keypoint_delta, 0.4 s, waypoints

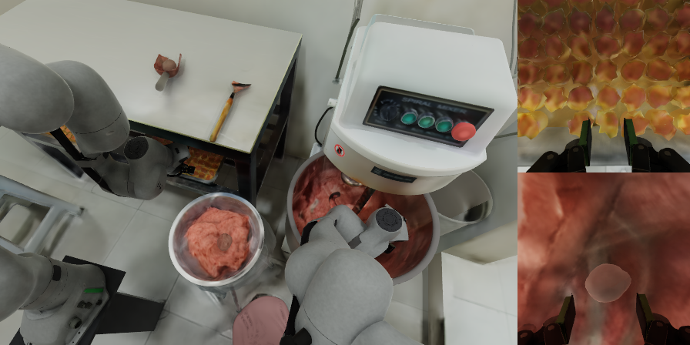R 436 976 289, 24 96 13, 66 -6 -75, 68. L -295 854 536, 11 92 38, 96 0 -28, 38. Camera 1353, 0 85 52, 100 0 0

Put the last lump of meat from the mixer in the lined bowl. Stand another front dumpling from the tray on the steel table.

R512526507518499486495498515 L502521507485500505518500496
